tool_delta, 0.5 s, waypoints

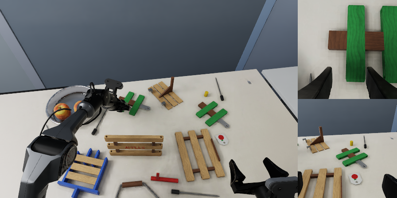R 295 553 227, -11 17 98, 99 8 9, 100. L -141 704 566, 21 82 54, 93 0 -36, 44. Camera 746, 0 76 65, 100 0 0

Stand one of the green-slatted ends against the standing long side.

L502510534499500501499
